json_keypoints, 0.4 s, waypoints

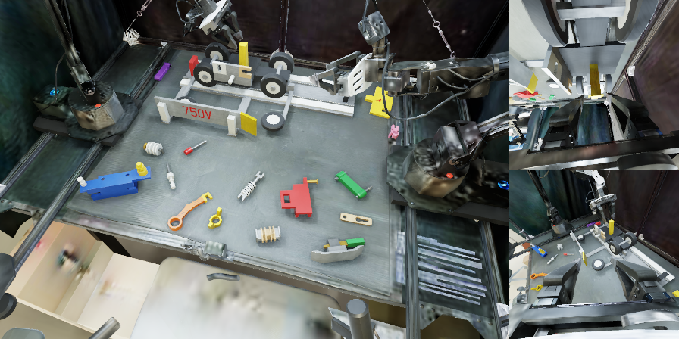R 57 -154 253, 37 87 -34, 89 -44 -15, 59. L 280 116 157, -1 -56 -83, 100 -1 -1, 43. Camera -563 -161 708, 57 15 -81, 25 -97 -1
{"right": {"points": [12.7, -258.3, 293.8, 22.2, -137.2, 259.3, 92.4, -171.8, 247.6]}, "left": {"points": [281.7, 183.5, 256.4, 311.5, 115.8, 156.8, 248.4, 116.2, 157.6]}}

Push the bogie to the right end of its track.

{"right": {"points": [12.8, -258.3, 294.0, 22.1, -137.2, 259.3, 92.4, -171.8, 247.7]}, "left": {"points": [283.8, 166.0, 244.6, 314.9, 96.1, 147.0, 252.7, 96.5, 146.8]}}
